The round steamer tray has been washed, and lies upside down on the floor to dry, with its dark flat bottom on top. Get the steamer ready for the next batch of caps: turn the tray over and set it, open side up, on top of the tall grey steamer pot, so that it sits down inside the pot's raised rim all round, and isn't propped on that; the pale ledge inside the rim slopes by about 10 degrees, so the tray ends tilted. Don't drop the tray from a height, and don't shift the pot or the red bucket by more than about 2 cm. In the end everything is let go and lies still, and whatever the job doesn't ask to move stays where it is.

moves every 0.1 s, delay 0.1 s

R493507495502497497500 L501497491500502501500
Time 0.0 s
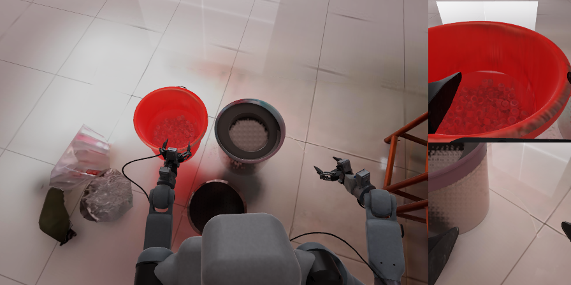C567 R629775344469559574591497541101e638729199 L465772372514525596599501485102e449768210

R486514490503495494500 L502494483499505503500
R477522484504493493500 L502493475499507505500e468484479
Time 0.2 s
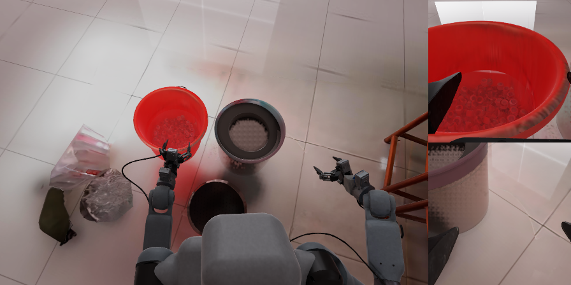C567 R627776344469559575590493543101e637729198 L466772370516526595598502483102e447767208

R474522482505491492500 L501492471499508505500e465480475
R480518486503494494500e497494488 L502495477499505504500
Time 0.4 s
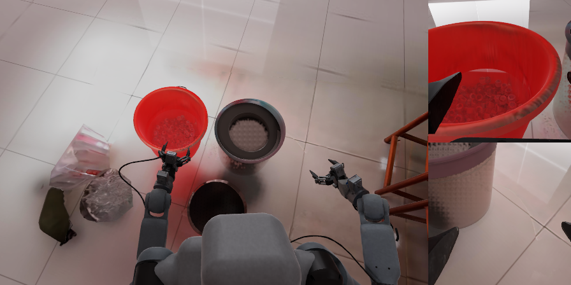C567 R623781341469558575587486547101e636729195 L466770365520527594597505478102e442764205

R480517486503494494500 L502497477499506504500
R477520484505491492500 L503499473498508504500
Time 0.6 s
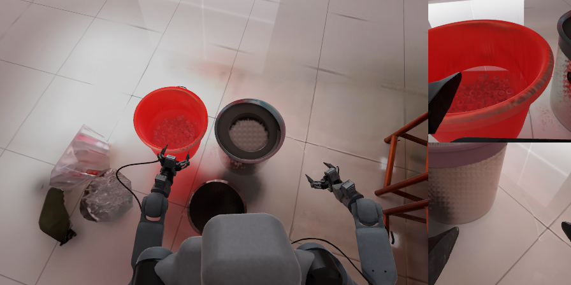C567 R620784338468558575584480550101e635728192 L466770360523528593596508474102e437761200

R476521483504492493500 L500500473498507504500
R477521483504492493492 L501502474498508504500
